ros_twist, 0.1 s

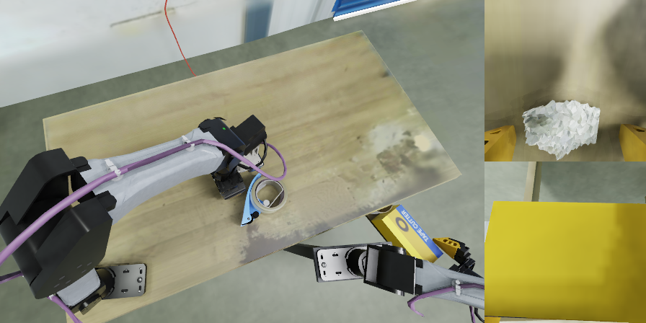R -1 -554 -62, 66 35 -66, -49 87 -3, 92. L 238 8 13, 0 0 -100, -92 -38 0, 70. Camera 88 -6 610, 31 -5 -95, -7 -100 3

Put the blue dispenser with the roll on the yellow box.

right_twist: {linear: {x: -0.037, y: -0.031, z: 0.104}, angular: {x: -0.18, y: 0.03, z: 0.01}}
right_gripper: {position: 0.093}
left_twist: {linear: {x: -0.010, y: 0.074, z: 0.100}, angular: {x: -0.06, y: -0.05, z: 0.18}}
left_gripper: {position: 0.071}
